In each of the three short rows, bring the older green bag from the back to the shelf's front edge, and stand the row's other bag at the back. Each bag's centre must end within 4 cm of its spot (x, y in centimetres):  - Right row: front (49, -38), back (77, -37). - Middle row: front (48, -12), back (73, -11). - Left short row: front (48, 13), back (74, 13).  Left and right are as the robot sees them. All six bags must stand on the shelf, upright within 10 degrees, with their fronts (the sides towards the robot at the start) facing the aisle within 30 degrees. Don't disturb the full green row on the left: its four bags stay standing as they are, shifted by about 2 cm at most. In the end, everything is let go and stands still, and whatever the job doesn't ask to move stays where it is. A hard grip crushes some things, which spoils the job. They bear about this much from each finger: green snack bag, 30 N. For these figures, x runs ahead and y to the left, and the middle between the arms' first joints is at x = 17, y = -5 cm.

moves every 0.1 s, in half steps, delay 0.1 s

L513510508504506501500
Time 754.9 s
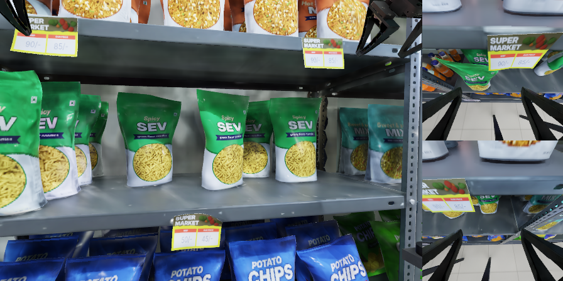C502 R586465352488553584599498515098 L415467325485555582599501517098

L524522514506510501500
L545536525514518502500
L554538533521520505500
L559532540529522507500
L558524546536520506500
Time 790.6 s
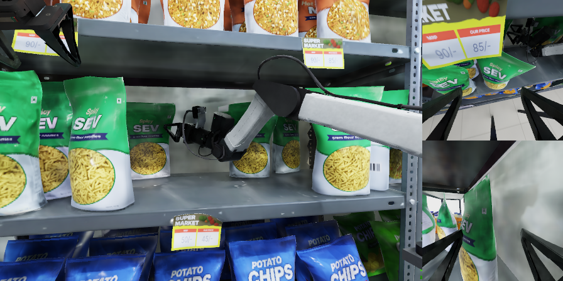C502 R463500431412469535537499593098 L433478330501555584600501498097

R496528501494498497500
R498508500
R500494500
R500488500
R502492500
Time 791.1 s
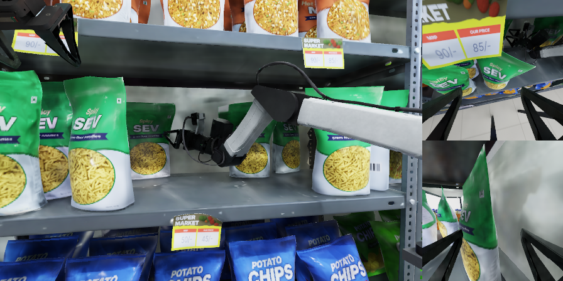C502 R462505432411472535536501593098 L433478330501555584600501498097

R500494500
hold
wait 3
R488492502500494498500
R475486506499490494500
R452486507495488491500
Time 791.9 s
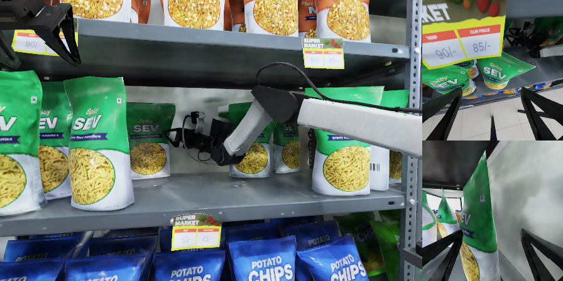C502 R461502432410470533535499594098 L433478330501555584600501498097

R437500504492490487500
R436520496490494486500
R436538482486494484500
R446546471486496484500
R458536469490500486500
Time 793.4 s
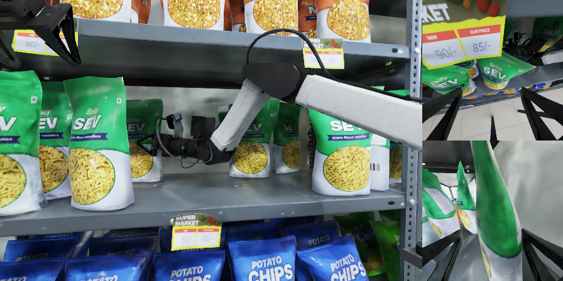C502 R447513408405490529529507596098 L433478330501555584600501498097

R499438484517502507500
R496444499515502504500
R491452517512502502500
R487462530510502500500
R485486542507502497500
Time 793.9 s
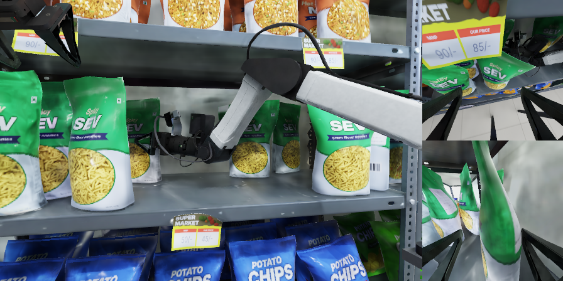C502 R446509408405488529529504596098 L433478330501555584600501498097

R483528542502502490500
R491558533496502485500
R494570527493502481500
R493554519495500483500
R490536515500500488500
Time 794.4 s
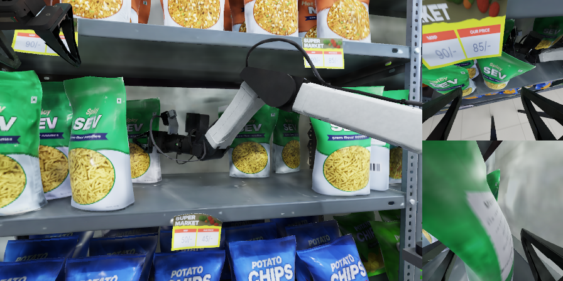C502 R442512414405491530530502595098 L433478330501555584600501498097

R492528513500498490500
R495526507500498490500
R497532508500500490500
R497536506500502490500
R497540508500502488500
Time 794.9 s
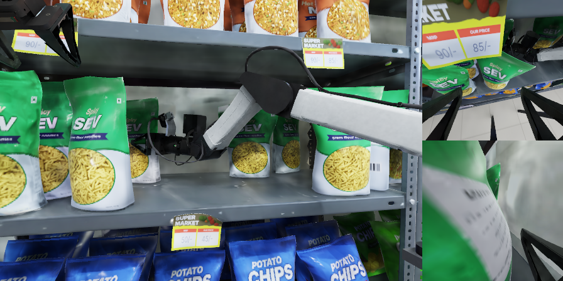C502 R440512415404492529529502596098 L433478330501555584600501498097

R495544507498502488500
R495546505498502488500
R497544506496502487500
R499542504496504487500
R501540504498504489500
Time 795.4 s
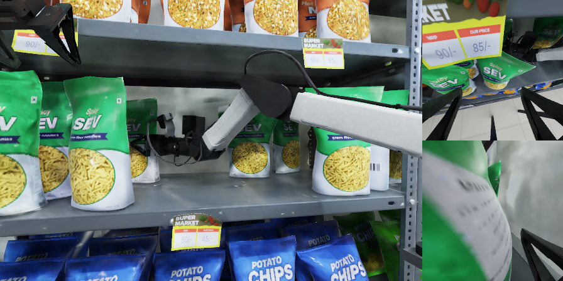C502 R439513416404493528528501596098 L433478330501555584600501498097

R501538504498504489500
R501536504498502489500
R502534502497502491500
R502532502497502491500
R502522502
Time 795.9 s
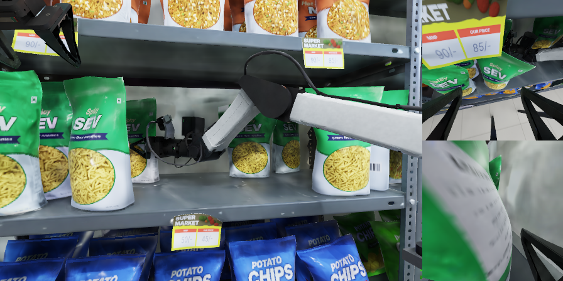C502 R439516416404496528528501596098 L433478330501555584600501498097

R502512502
R502506502
R502504502
hold
R502500502500502502495
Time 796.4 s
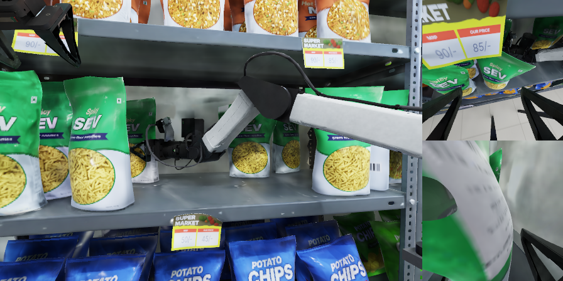C502 R439518416404498528528500596098 L433478330501555584600501498097

R502500502500502502495
R502500502500502502490
R502500500500502502490
R502498502500502502490
R504498503500502502490
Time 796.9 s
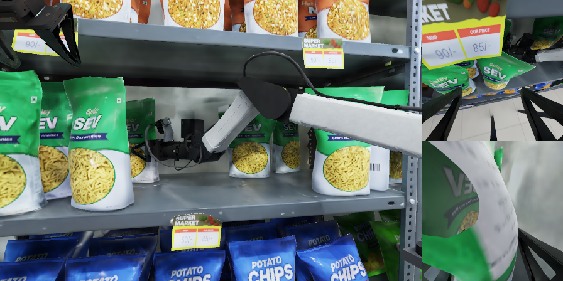C502 R439518415404499528528501596083 L433478330501555584600501498097

R504496503500502502490
R502496502500502502490
R502496502500500502490
R502496502500500500490
R502496500500500500490
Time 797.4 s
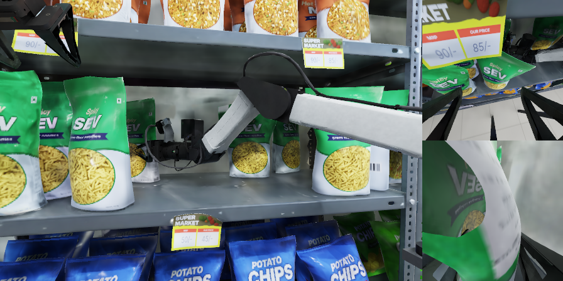C502 R439519415404498529529501596073 L433478330501555584600501498097

R500496500500500500490
R502496500500500500495
R500496500500498500495
R500496500500500500495
R500496500500498500505
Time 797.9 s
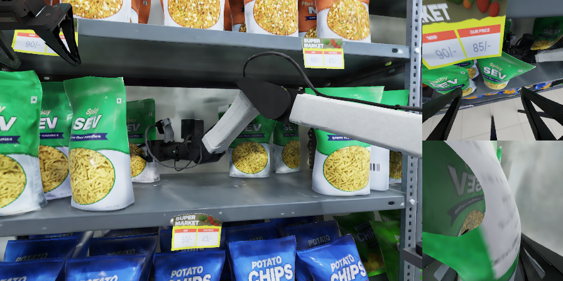C502 R439519415404498529529501596072 L433478330501555584600501498097

R500496500
R500496500
hold
R500496500
R500496500
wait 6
R501494496500504500500
R497492491500506500500
R497492483500510500500
R496490475500514500500
R492488462500520500500
R489486456500526500500
R481488442500530500500
R476490431500532500500
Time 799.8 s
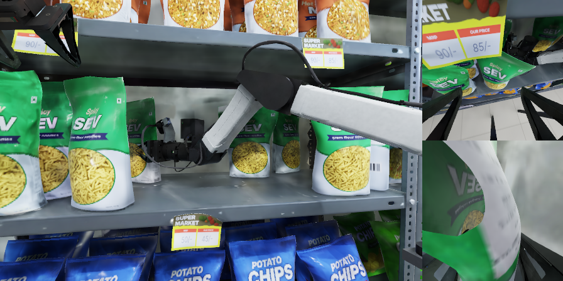C502 R441519414408498540540501592072 L433478330501555584600501498097

R475492429500528500500
R475494427500524498500
R474496433500516498500
R477498438501510496500
R478498446
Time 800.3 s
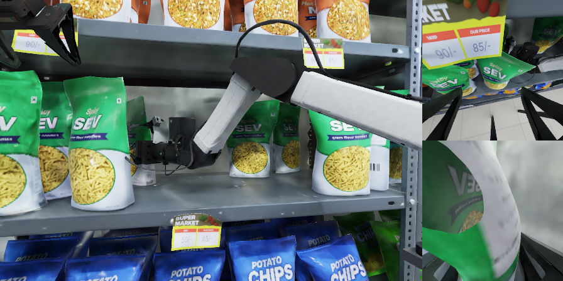C502 R440519408418498558558501582072 L433478330501555584600501498097

R479496452
R481498454501496496500
R481498456501494496500
R481498456501494496500
R481496456501492496500
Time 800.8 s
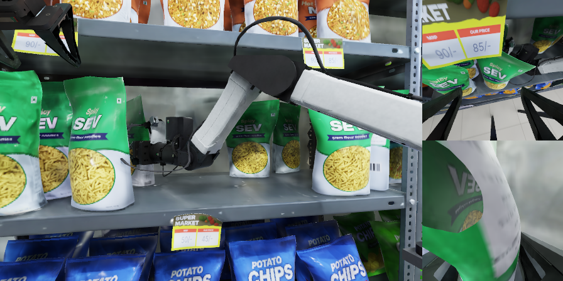C502 R440519407421498561561501580072 L433478330501555584600501498097

R480496460501492496500
R483498469500492498500
R487498480498494498500
R495498491
hold
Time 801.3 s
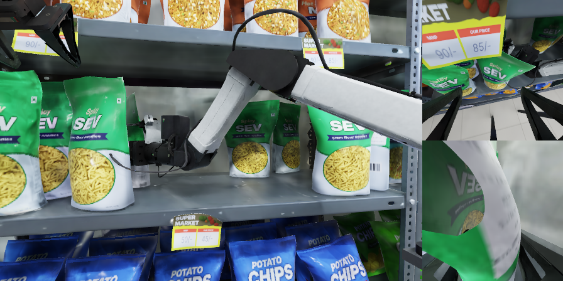C502 R437518401419499559559499581072 L433478330501555584600501498097

hold
hold
hold
hold
hold
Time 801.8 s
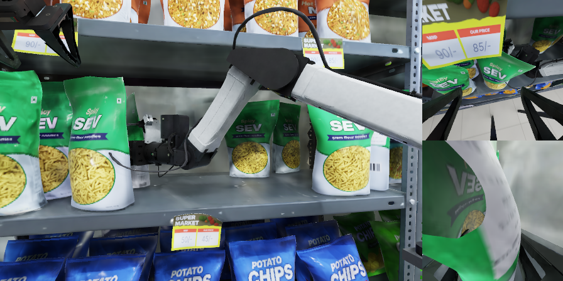C502 R437518401419500559559499581072 L433478330501555584600501498097

hold
hold
hold
R501498504
R501498504
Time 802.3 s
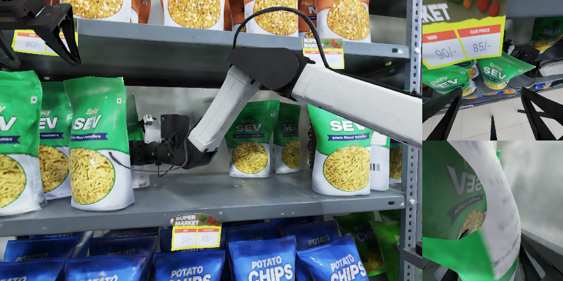C502 R437518401418500558558499582072 L433478330501555584600501498097

R501498504500502502527
R501498504500502502527
R503492507502502502516
R505480509505504507500
R505478509505504509500
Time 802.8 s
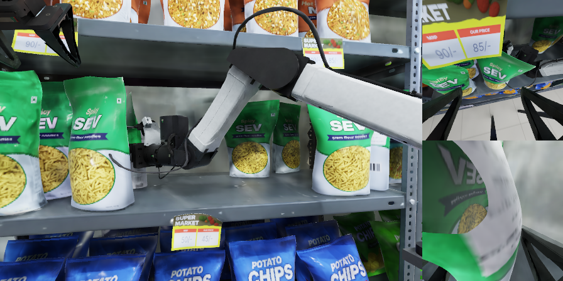C502 R437521400417504556556499583098 L433478330501555584600501498097

R505476509505504509500
R519478497505504509500
R534478487505504509500
R557478474505506509500
R568456468508508511500
R587434477512520516500
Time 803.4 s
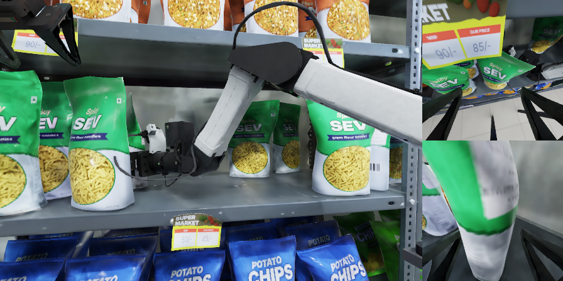C502 R443528396418509556556499583098 L433478330501555584600501498097

R599424489515532519500
R595428515515544519500
R585438536515554519500
R571448552514558514500
R566456557512562512500
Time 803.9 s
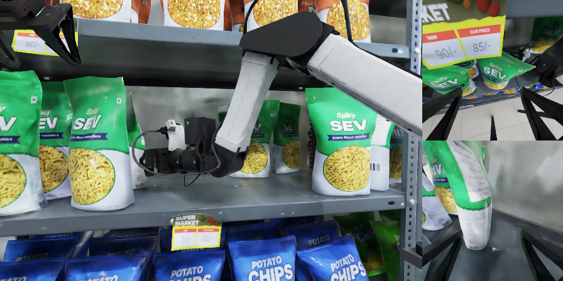C502 R461524396431505572572498569098 L433478330501555584600501498097

R562462558511562510500
R559466560509562507500
R553468565509562507500
R550478567509564506500
R553500565504564499500
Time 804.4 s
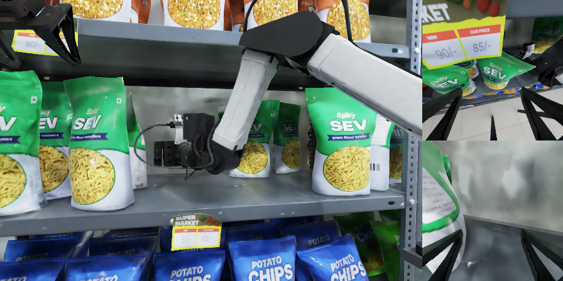C502 R469517405456498590590500544098 L433478330501555584600501498097

R555530563499564494500
R559550562494564489500
R561554562492564487500
R561552560490564484500
R565550563490566484500
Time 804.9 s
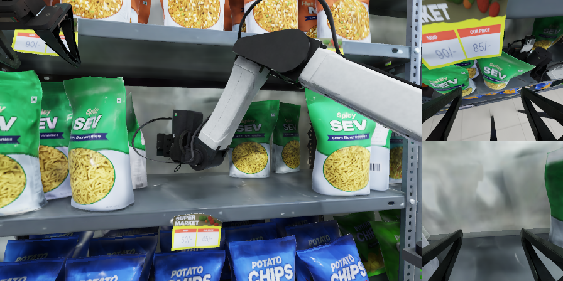C502 R475513415488493599599505512098 L433478330501555584600501498097

R571550566490566484500
R573556562488566484500
R576558559487562482500
R576560557485560481500
R573558550483554481500
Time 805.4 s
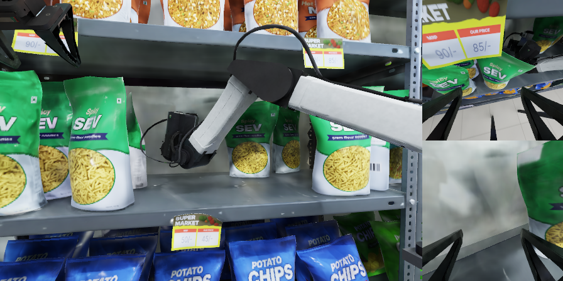C502 R486512428528492596596508473098 L433478330501555584600501498097

R572558546483548481500
R563558536483538481500
R552558530483530481500
R536556518483520481500
R521554509482512483500
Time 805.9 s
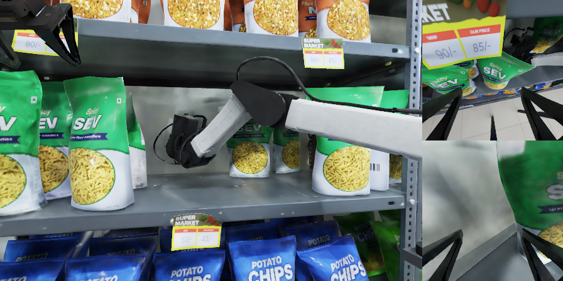C502 R495513435546493588589507454098 L433478330501555584600501498097

R512550504484508483500
R508550503486506484500
R508548501486506486500
R506546501488506486500
R506542503490506488500
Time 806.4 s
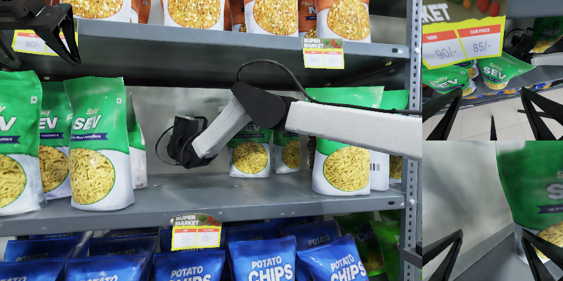C502 R496516436548494587588502452098 L433478330501555584600501498097

R506532503491504491500
R504516503495502495500
R504498503
R502492500
R502492500
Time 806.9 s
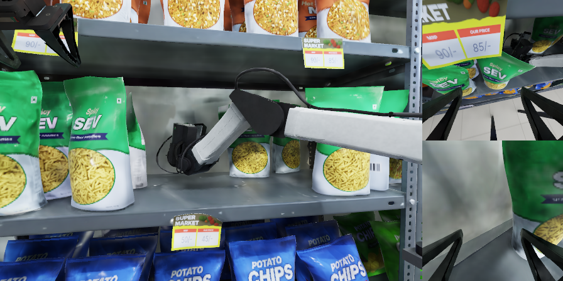C502 R497521436550496587587496450098 L433478330501555584600501498097

R500492500
R500492500
R500492500
R500492500
R500492500
R500492500
R500492500
R504492503502502500495
R507492505502502500495
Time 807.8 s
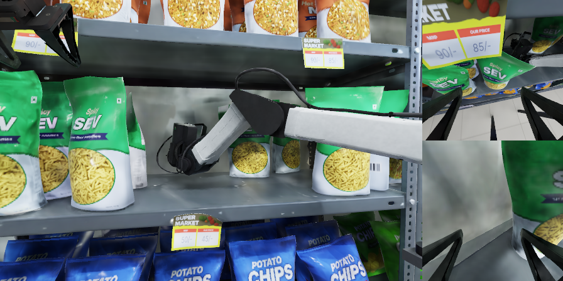C502 R497521436550496587587496450097 L433478330501555584600501498097

R509492507502504500490
R511494510502504500490
R511492510502504500490
R509496509502504500490
R509500509500504500490
